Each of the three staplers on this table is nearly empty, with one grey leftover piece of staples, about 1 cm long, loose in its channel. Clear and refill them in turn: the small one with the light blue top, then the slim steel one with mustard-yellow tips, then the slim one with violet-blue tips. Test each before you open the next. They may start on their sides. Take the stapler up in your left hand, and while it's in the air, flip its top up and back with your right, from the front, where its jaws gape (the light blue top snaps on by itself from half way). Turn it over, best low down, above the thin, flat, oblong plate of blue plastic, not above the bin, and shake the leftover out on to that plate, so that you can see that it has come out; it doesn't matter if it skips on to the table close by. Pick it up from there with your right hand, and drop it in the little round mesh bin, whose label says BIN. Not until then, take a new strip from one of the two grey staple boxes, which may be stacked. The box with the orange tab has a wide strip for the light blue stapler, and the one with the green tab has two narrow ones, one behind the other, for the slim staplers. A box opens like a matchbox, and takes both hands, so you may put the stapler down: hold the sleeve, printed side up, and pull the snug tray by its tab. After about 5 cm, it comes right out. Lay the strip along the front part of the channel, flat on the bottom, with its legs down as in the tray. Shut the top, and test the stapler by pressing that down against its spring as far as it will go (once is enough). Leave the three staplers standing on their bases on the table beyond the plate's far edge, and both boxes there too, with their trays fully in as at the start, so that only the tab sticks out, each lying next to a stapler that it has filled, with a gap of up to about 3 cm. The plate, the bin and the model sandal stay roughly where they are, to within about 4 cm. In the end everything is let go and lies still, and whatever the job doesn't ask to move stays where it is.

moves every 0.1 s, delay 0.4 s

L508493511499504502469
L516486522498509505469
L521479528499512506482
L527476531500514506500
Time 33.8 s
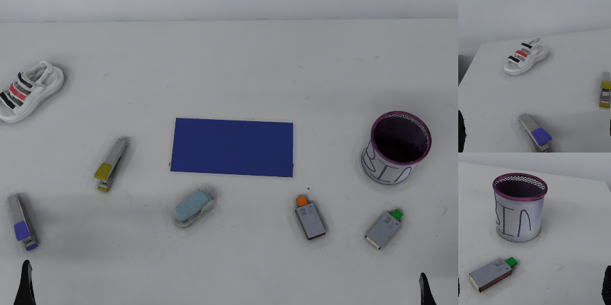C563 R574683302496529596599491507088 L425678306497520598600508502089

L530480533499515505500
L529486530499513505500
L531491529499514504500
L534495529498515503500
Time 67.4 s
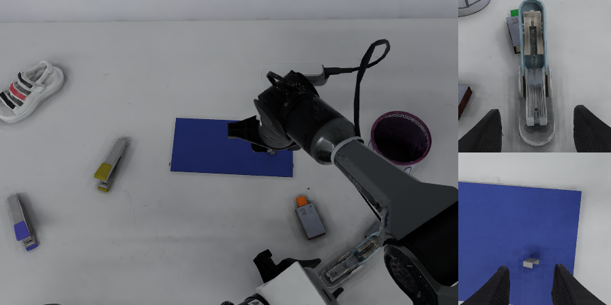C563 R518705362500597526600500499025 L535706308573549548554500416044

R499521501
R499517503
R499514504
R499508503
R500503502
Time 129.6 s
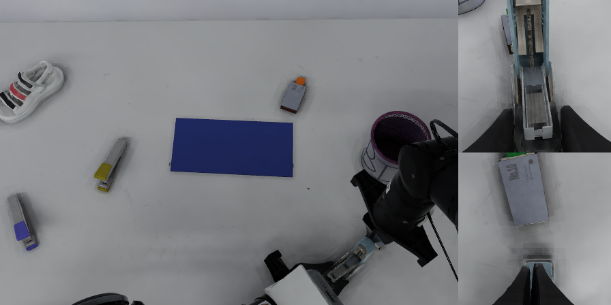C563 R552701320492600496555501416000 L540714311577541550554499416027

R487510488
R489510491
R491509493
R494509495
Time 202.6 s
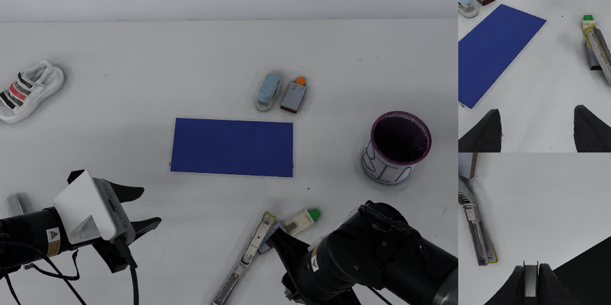C563 R521689299478598500570516430007 L472688328574553541548500412044

R487507500498498499500
R473514500497495497500
R467516500496493497500
R463516500495493497500
R462516499495492496500
R468512497495493497500
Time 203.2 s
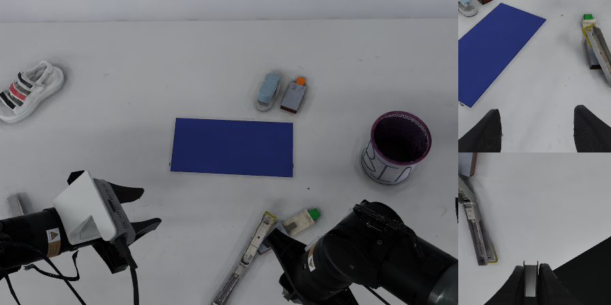C563 R519690299479598499571514431007 L472688328574554541548500412044

R472510496495494497500
R476508495495494497500
R479506495495495497500
R483504495495495498500
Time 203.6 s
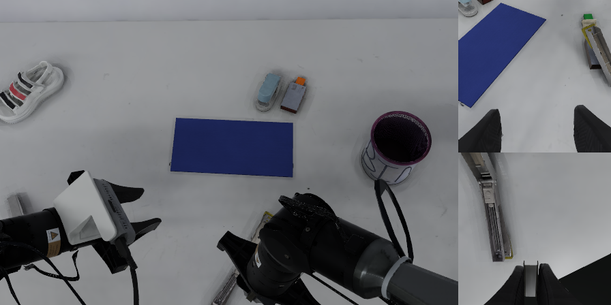C563 R507697300484598493577508437007 L472688328574554541548500412044

R487501494496496498500
R493501496497497499500
R498500497
R502501498
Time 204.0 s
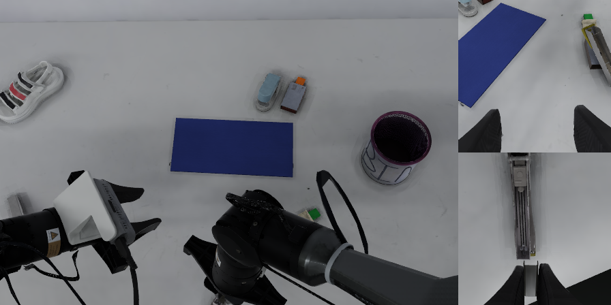C563 R498702301488599489581503442007 L472688328574554541548500412044

R501500499
R501500500
R501501501
R502499501
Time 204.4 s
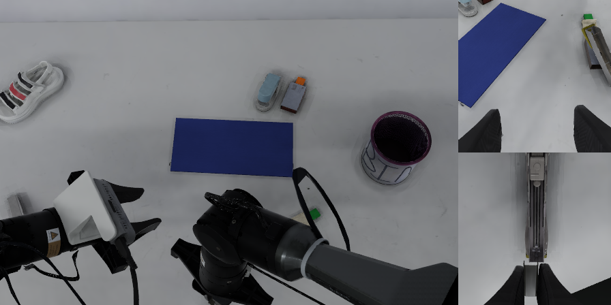C563 R496705301491599487583500444007 L472688328574554541548500412044

R502496499
R503494498
R503494497
R503494497
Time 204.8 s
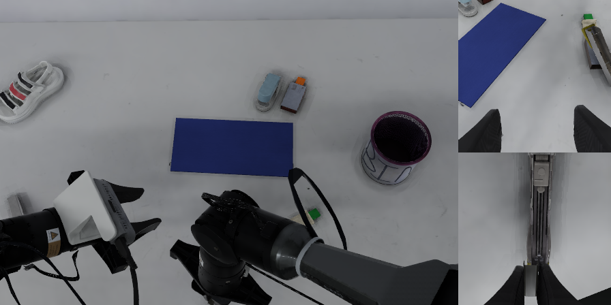C563 R495707301491599486584500445007 L472688328574554541548500412044

R503494497
R503494498
R503494498
R502495499
R502497498
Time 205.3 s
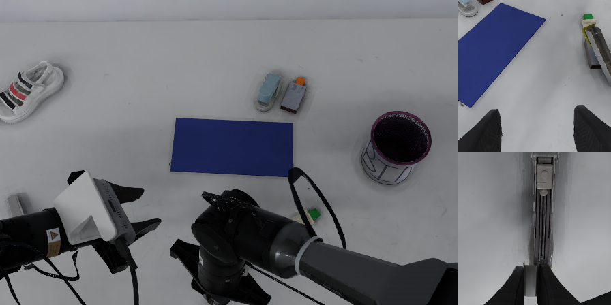C563 R495708301491599486583500445007 L472688328574554541548500412044

R501499499
hold
hold
hold
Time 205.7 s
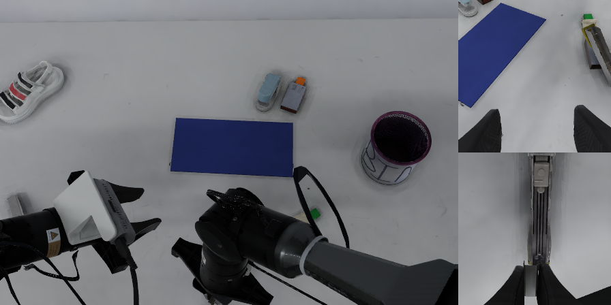C563 R495706301490598486583501445007 L472688328574554541548500412044

hold
R502504502
R503507503
R503507503
R502508504
R502509504
R502510504
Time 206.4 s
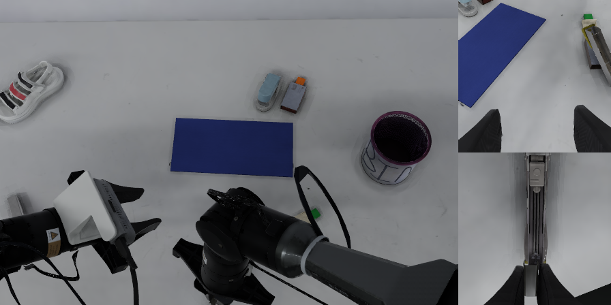C563 R496706301490598485583500445007 L472688328574554541548500412044

R501508503
R500506502
R499507501
R499509501
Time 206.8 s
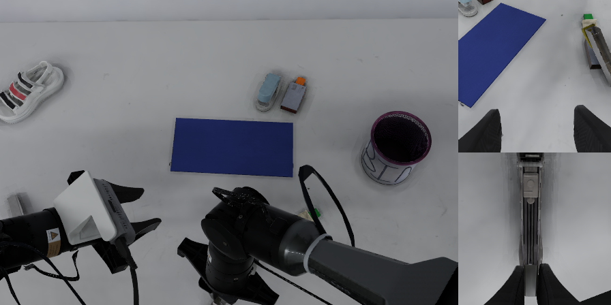C563 R498708302490598485583500445007 L472688328574554541548500412044

R499510502
R499511501
R499510501
R499508501
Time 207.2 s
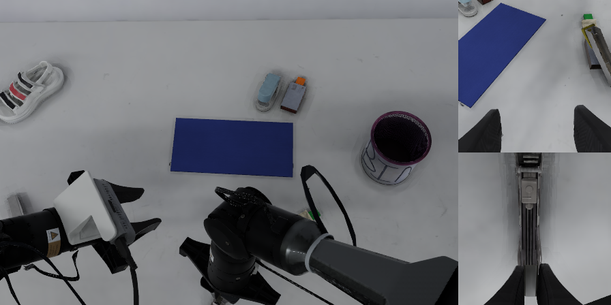C563 R498708302490598485583500445007 L472688328574554541548500412044

R499506501
R499506501
R499506501
R499506501
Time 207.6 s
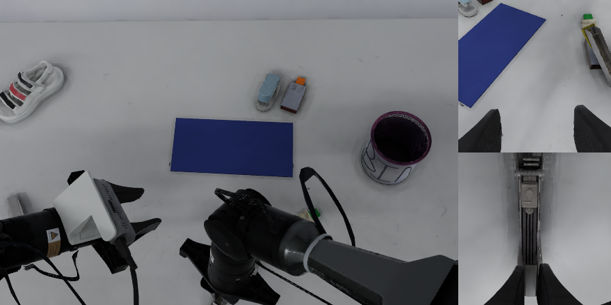C563 R498710302490598485583501445007 L472688328574554541548500412044

R500505501
R500503500
hold
hold
R500501500501500499514
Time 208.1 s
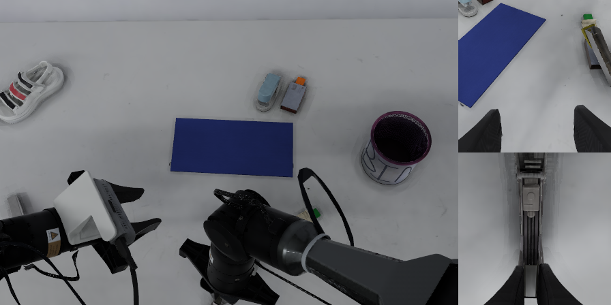C563 R498711302490598486583501445007 L472688328574554541548500412044

R500501500501500499507
hold
hold
hold
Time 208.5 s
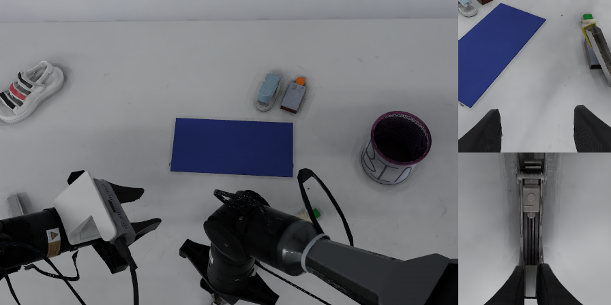C563 R498711302490598486583501445009 L472688328574554541548500412044

hold
hold
hold
hold
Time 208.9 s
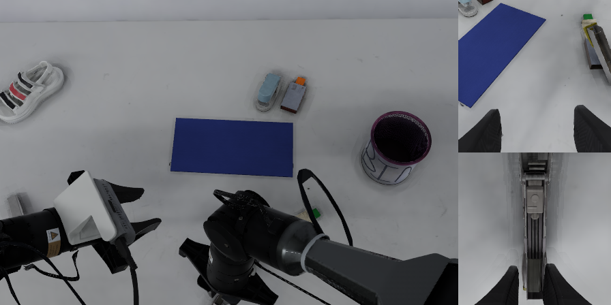C563 R497711303489598486583501444014 L472688328574554541548500412044

R500494498
R498488496
R497482494
R495477493
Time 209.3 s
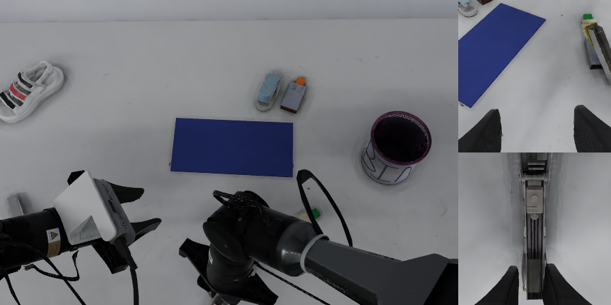C563 R497711302490599486583501444014 L472688328574554541548500412044

R495480495
R495484499
R496489501
R497490502
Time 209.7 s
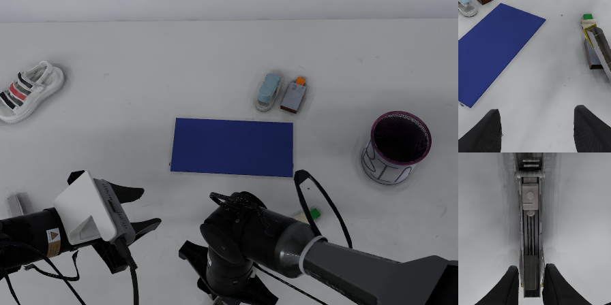C563 R498710301492599485583498444014 L472688328574554541548500412044

R497490502
R497491502
R497492502
R498495501
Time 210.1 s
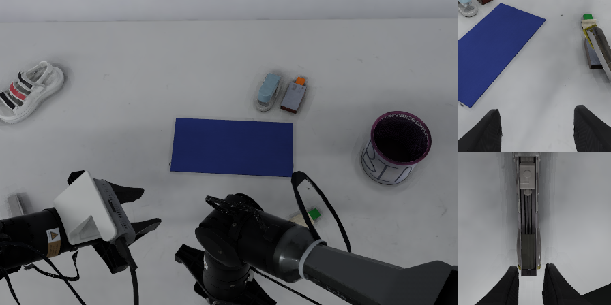C563 R497708299492599485583498444014 L472688328574554541548500412044

R499498501
hold
hold
hold
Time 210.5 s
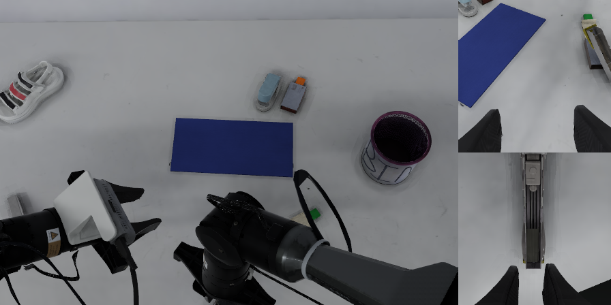C563 R496706300491599486583500445014 L472688328574554541548500412044

R513497507500503501495 L506506490500496500505
R526495513501506501495 L511513479500493501505
R534495516501508501495 L513516476500491501500
R537496518502509501495 L511513480501491501500
R537497519502509501495 L511509483502492500500
R535497518502508501500 L510506485502493500500
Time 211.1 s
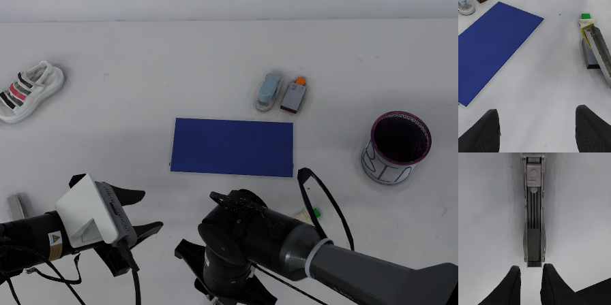C563 R498704301490599487582501443010 L474689326574554541549498413047

R537498519503507501500 L510504486502494499500
R538498519503508501500 L509502488503496499500
R536499519503507500500 L509501489503497499500
R537498519502508500500 L509500490503497499500
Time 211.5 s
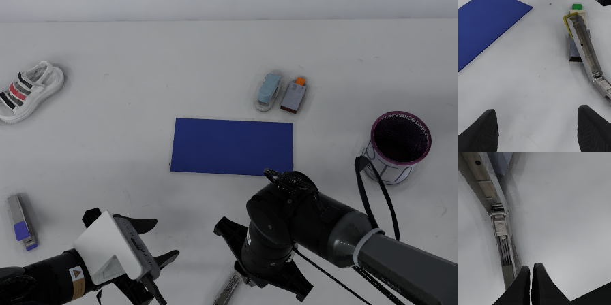C563 R510701307487599489575503434000 L478694318570554547557499418048

R538498519502508500500 L509500491503497499500
R537499518502507500500 L508499492503498499500
R538499517502507500500 L508499492503498499500
R539499517501507500500 L508499492503498499500
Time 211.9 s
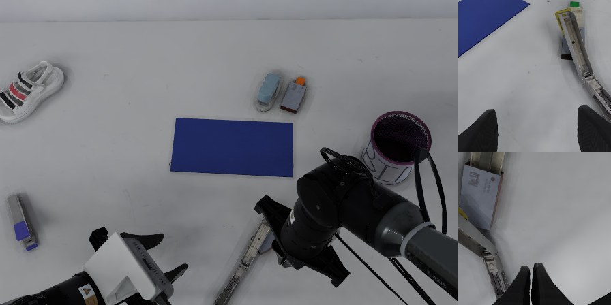C563 R521698312485599494568506427000 L480696314567553552562500421048

R538499516501507500500 L508498492504498499500
R538499516501508500500 L508499492504498499500
R539499516501508500500 L509499491504498499500
R536500515500507500500 L509499492504498498500
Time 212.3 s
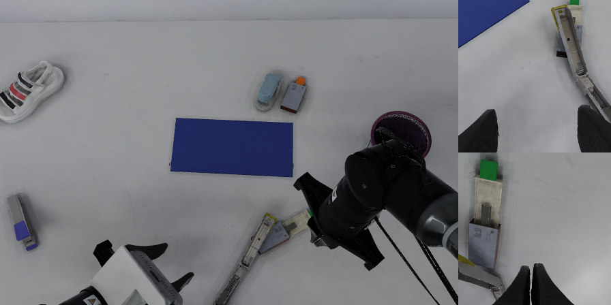C563 R533695319483599499561510421000 L482697311564553556566500425048

R523502509499504500500 L511501490503496498500
R510503504 L512502487503495498500
R502504502 L515505483503492498500
R500504502 L515505482504491499500
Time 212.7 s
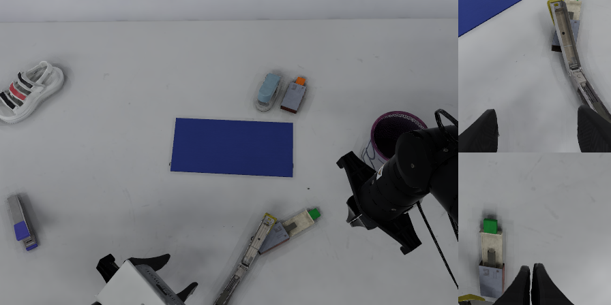C563 R546693325482598504552512416000 L483699308561553559569501428048

R500504502 L512502487504493499500
R500504502 L514498490505495498500
R500504502 L517496489505498497500
R500504502 L518496489505499497500
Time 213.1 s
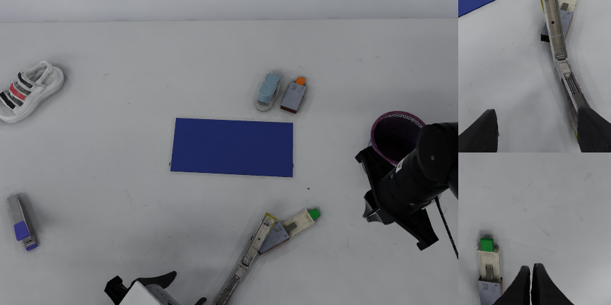C563 R550693326483598504550512414000 L485702302556554563575499434048

R499503502 L516496491505499497500
R499503501 L515496492504500497500
L515495493504500497500
L515495493504501497500
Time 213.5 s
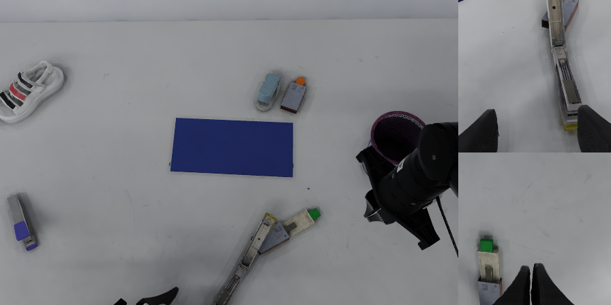C563 R550693326483598503551512415000 L487705298549554569581500442048

L514495493504501497500
L514495493504501497500
L513493495504502497500
L511492498504503497500
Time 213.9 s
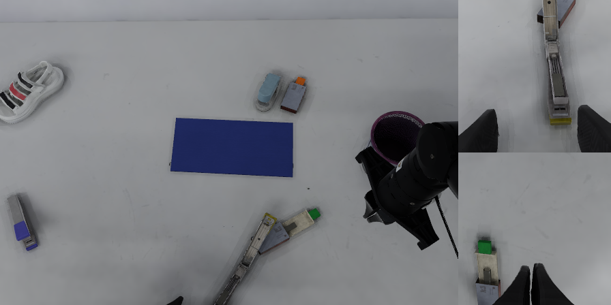C563 R550693326483599502551511414000 L488706296545553571584501446048

L511492499504504497500
L511492499504505497500
L511492499504505498500
L511491499505505498500
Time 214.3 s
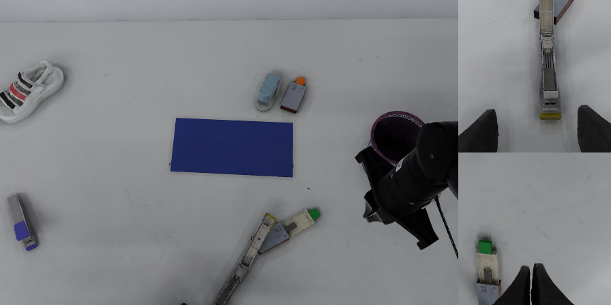C563 R550693326483598503551511414000 L489707294543553573586500448048

L509493499504504498500
L507495499503503499500
L504497499
L502499500
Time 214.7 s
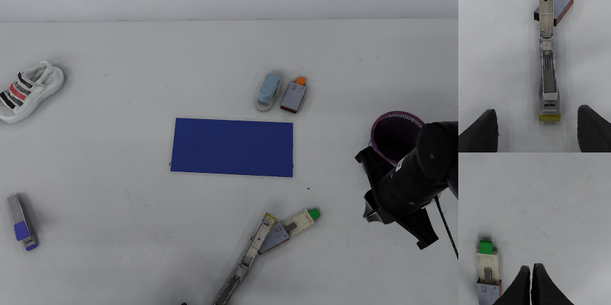C563 R550693326483598503550511414000 L490706294544552573586500448048

hold
hold
hold
hold
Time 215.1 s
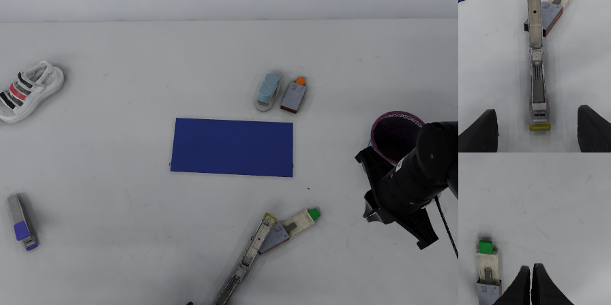C563 R550693326483598503550511414000 L492705294547550573584500446048

L502504504500500500488
L504509507500500500488
L504512509500499499493
L502512510
